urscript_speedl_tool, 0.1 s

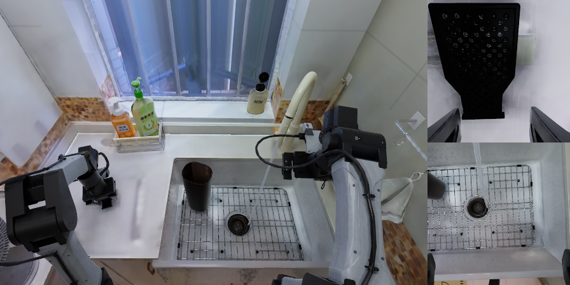R 251 499 349, -2 91 42, 100 3 -2, 98. L -397 766 397, 1 100 2, 94 -2 35, 55. Camera 801, 1 74 67, 100 -1 0

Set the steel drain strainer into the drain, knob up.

speedl(in_tool([0.000, 0.000, 0.000, 0.00, 0.00, 0.00]), a=5) # right
rq_move(0) # right
speedl(in_tool([0.000, 0.000, 0.024, 0.00, 0.00, 0.00]), a=5) # left
rq_move(110) # left
